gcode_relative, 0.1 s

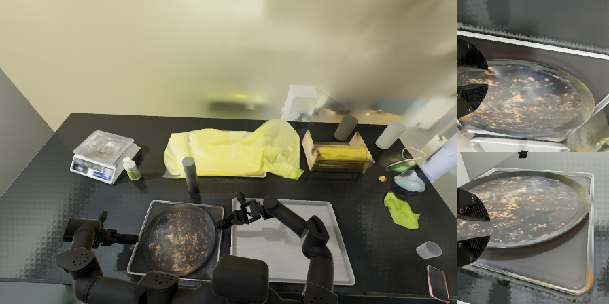R 398 104 80, -18 73 -66, 16 -64 -75, 19. L 281 544 77, 20 -73 -66, 17 -64 75, 18. Camera -42 39 1235, 65 4 -76, 9 -100 2

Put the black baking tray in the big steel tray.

T1 G91 G1 X0.1 Y-0.5 Z0.0 A0.0 B0.0 C0.0 S19.1
T2 G91 G1 X0.0 Y0.0 Z0.0 A0.0 B0.0 C0.0 S18.8
